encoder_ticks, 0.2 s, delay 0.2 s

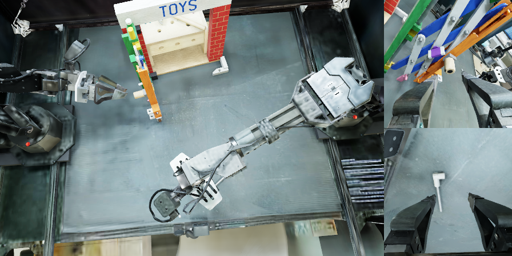R joints 22 37 -25 2 80 -12, -200 -7 67, 0 -7 -100, 82 57 -4, 49. L joints 44 -29 77 66 -52 -86, 51 184 159, -7 -97 -24, -69 -13 71, 34. Camera -290 14 818, 32 -2 -95, -8 -100 -1
2302,2472,1766,2066,2960,1911,49,2547,1713,2927,2804,1456,1067,34

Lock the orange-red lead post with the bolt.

2340,2521,1720,2042,2996,1934,49,2546,1713,2927,2804,1456,1067,35
